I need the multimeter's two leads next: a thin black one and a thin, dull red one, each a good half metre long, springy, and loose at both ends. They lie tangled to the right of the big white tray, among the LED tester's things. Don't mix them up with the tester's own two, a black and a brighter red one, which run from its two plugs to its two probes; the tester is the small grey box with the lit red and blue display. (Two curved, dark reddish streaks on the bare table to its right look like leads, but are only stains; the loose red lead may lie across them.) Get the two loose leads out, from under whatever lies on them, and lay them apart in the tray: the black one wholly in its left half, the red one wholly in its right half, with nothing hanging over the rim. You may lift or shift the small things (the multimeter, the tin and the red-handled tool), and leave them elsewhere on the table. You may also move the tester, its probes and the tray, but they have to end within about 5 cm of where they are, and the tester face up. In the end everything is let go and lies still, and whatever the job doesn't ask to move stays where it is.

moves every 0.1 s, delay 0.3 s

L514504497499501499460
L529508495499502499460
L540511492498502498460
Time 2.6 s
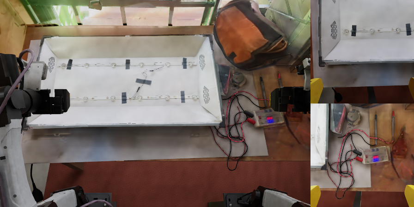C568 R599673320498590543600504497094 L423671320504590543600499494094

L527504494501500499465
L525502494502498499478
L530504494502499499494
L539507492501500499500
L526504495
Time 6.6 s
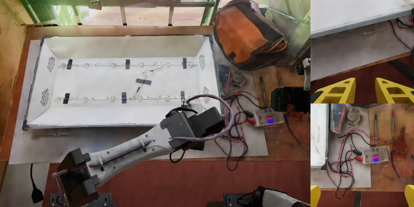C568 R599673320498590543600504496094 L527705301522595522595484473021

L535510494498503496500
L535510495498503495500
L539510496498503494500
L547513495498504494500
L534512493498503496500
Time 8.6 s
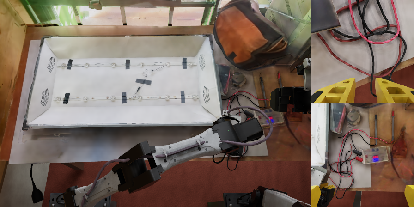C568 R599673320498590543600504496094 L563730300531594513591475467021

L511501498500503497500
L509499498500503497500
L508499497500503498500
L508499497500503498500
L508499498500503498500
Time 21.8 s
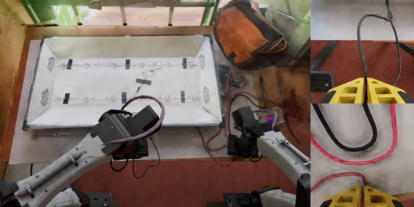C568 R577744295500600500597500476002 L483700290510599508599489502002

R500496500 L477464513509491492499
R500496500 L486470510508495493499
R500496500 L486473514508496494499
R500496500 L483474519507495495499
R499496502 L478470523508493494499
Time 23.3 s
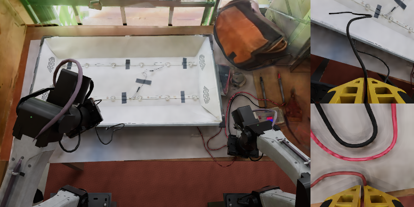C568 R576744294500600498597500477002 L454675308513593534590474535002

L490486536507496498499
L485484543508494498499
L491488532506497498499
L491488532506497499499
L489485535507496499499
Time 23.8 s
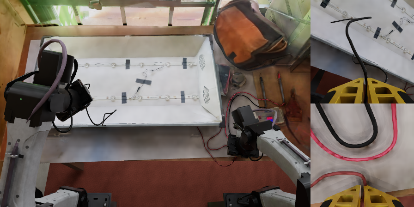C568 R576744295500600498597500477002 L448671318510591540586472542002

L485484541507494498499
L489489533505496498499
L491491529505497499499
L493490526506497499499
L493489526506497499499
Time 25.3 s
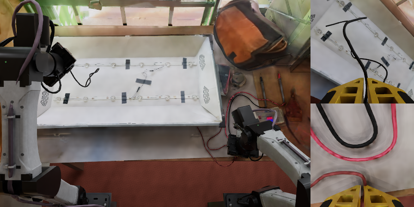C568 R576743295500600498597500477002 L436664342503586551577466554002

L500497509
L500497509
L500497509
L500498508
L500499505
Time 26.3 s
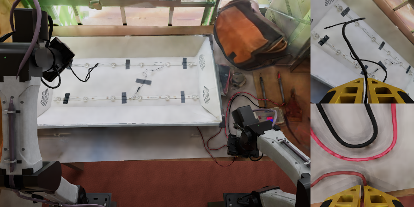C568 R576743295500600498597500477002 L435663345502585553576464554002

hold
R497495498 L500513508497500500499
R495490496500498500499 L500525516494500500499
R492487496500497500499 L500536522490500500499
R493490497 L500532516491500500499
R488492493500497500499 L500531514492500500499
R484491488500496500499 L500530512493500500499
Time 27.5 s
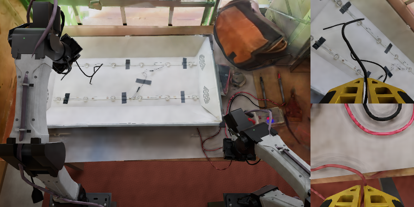C568 R570737291500600498599500485002 L435679357502591542576471558002

R475481489501495500499 L504549496483501500499
R475475492500494500499 L505549491482501500499
R475473496501494500499 L505545488483500500499
R477471501501494500499 L505546486483500500499
R479470503499494499499 L507546485483501500499
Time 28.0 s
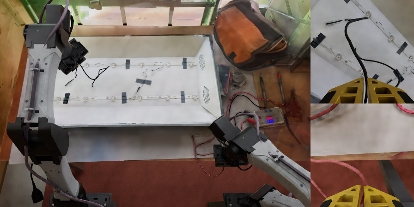C568 R561731285501600498600499495002 L435694360502596529576480562002

R479468506499493499499 L508548485482501500499
R479468509499491499499 L509546486485501500499
R479468511499490499499 L510543486488501500499
R479469513499489499499 L511539487492501500499
R479472517502487500499 L511537487494502500499
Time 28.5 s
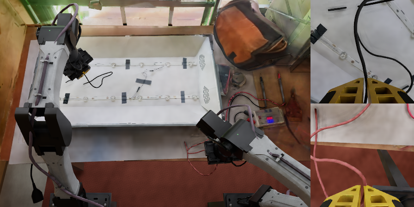C568 R552716287500600499600500504002 L435710358502599512575491565002

R479474521504486501499 L511537486494502500499
R480476523505486500499 L511535485495502500499
R483479528507486500499 L511533485495501500499
R485482533509486500499 L511533484495501500499
R487484536510486499499 L511532485496501500499
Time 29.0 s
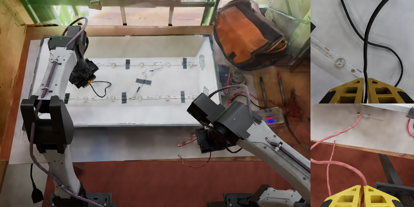C568 R543701295497600502599503515002 L437724357502600506575495565002

R489486538510487499499 L509523486496501500499
R491488541510488498499 L508514486495501500499
R491489543510488499499 L507508489496502500499
R489489545511488499499 L507507490496502500499
R489489544511488499499 L506507490496502500499
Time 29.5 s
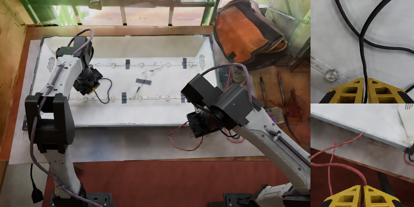C568 R536691307490599514595506530002 L438734355502600506575495566002

R489489544511488499499 L506507490496502500499
R489490544511488500499 L505506491497501500499
R489490544511488500499 L503504494
R489492541510489499499 L501502497
R491497530506491498499
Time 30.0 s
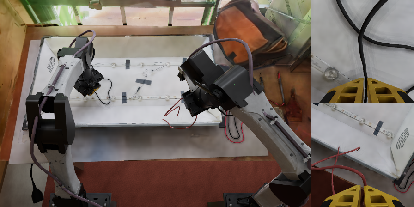C568 R531684323483595525591505541002 L439735354502600504576496565002

R492500525505492499499
R493500523504493499499
R493500523504493499499
R493502520503494499499
R494505517502495499499
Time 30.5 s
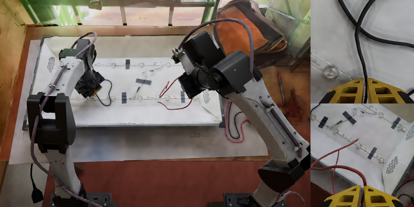C568 R527677338477590537586501551002 L440736352501600502576497565002

R495506515501495499499
R495505514501496499499
R495505514501496500499
R495506513501496499499
R495507513501496499499
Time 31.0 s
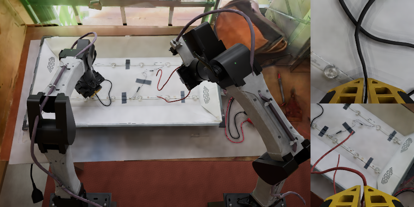C568 R525674344474588540583499556002 L440736352501600502576497565002

R496508511
R497509509
R498509508
R497510507
R498510507
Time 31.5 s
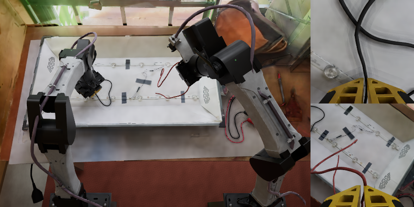C568 R524673346473587542581498558002 L440736352501600502576497565002

R498510507
R498509506
R499505503
hold
hold
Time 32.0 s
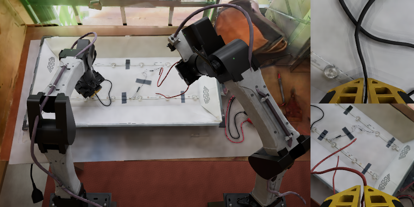C568 R523674348473587541581497559002 L440736352501600502576497565002

hold
hold
R500508512501501500499 L500499500500501500534
R500516525 L500499500500500500534
R501526533501501498499 L500499500500500500519
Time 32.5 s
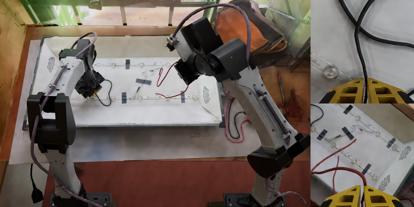C568 R523675348473587541580497560002 L440736352501600502576497565002

R501539531498501496499
R501541526497500495499
R503540518496500495499
R505548511492499493499 L500484500501500500500
R507554504488499491499 L500470500502500501500
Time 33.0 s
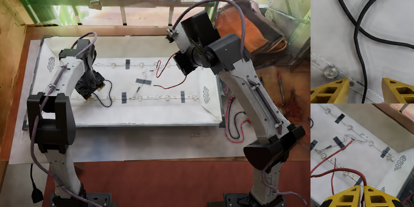C568 R523680360472585545582496558002 L440736352501600502576497565034

R506550501488499491499 L500463503504500501500
R507552498486500491499 L496453506508500501500
R507552496486500492499 L491447502509500501500
R507545497488500493499 L489452500508500502500
R507543497489500493499 L480460494508500502500
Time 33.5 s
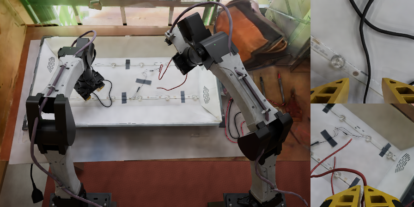C568 R524693365477589539581495558002 L440733350501600500576499565034

R508544495488500492499 L471467486507500503500
R508545496488500492499 L463472477506500503500
R508542497490500493499 L460476472504500504500
R507535499492500495499 L460479472504501504500
R507530499494500496499 L462481473504501504500
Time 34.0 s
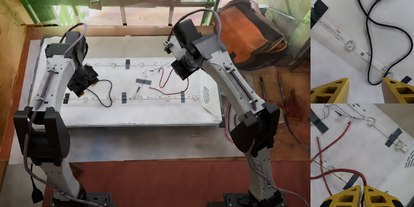C568 R527711364486596525581497559002 L436717347502600509576493565034

R507532499493500495499 L461482473504502504500
R508536498492499495499 L462481473504502504500
R508536497492499495499 L464482475504502504500
R507526497494500496499 L473487481502502503500
R505520496495500497499 L478490483501502503500
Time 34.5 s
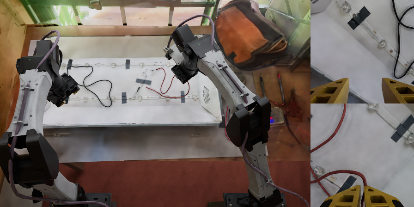C568 R529723365491598516581498559002 L423710336500599513575491566034

R504519496495500497499 L481492483500502502500
R505521496495500497499 L481492482
R505520497495500497499 L482491484501501502500
R505516497496500497499 L486493486
R503514497496500497499 L488494487
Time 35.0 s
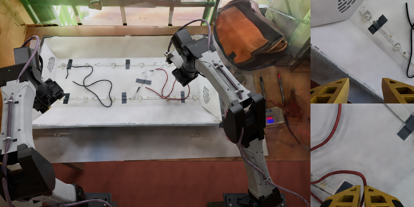C568 R531731365494599511581498559002 L414705330498599517576490565034

R503512497497499498499 L489494488
R503511498497499498499 L489495488
R503511498497500498499 L490495489501500501500
R503512498497500498499 L490494490
R503509498498500498499 L492495492
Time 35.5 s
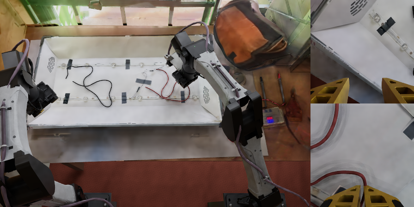C568 R532735364496600508581499559002 L409703327497598518576491564034

R502506498 L494496494
R502505498 L495497495
R502505498 L496497495
R502505498 L496497495
R502505498 L495497495
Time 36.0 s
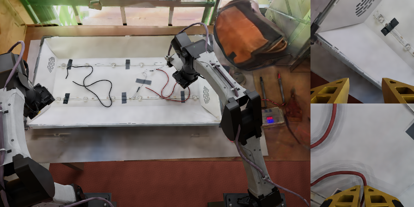C568 R532737364496600507580499559002 L408702326496598519576491564034

R502505498 L497498495
R502504498 L498499497
R501504498 L500500498
R501503498
R501502498
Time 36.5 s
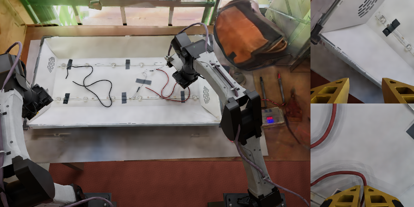C568 R532737364496600507580499559002 L407701325496598519576491564034

R501501498
R501501498
R501501498
R501501498
hold
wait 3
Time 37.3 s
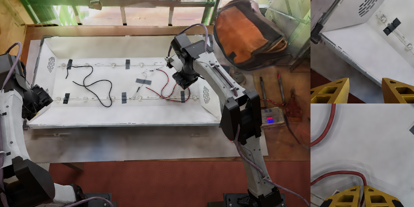C568 R532738364497600505580499559002 L407701324496598519576491564035

hold
R499498501500500500534
R499498501500500500534
R499498502501500500520
R498498503
R499498501
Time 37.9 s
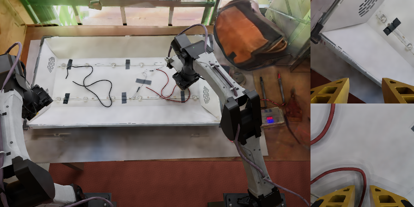C568 R533738363497600505580499559024 L407701324496598519576491564035

R499498501
R499498501
R499498501
R499480502
R499462502501500501500
R499451500504500503500
R500451496505500504500
R507461480502500502500
R508456473505500504500
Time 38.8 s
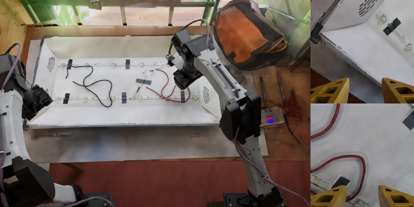C568 R533731363498600505580499559034 L407701324496598519576491564035

R510457468506500504500
R513466463505500504500
R513477460503500503500
R513484457
R511484457
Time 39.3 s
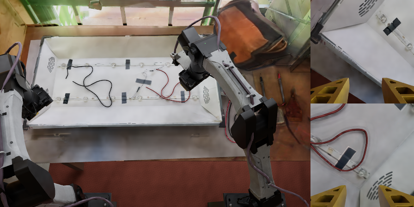C568 R537718355496600507580498559034 L407701324496598519576491564035

R510482457502500503500
R510482458502501503500
R511482458503501503500
R511484458502501503500
R510487460502501503500
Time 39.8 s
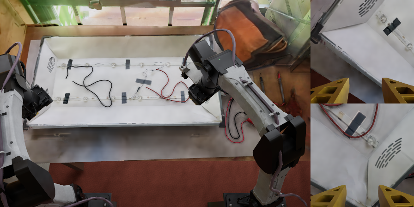C568 R543713339496600508580498560034 L407701324496598519576491564035

R506491471501501502500
R505493475
R505496476500501502500
R507496474
R506494477
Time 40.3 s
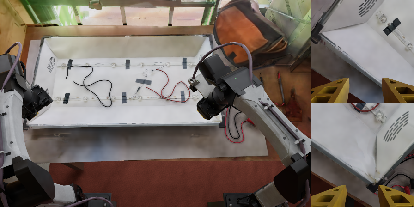C568 R547706326494599512580498560034 L407701324496598519576491564035

R504496479
R503498481
R503499482
R503499483
R503499483500501501500
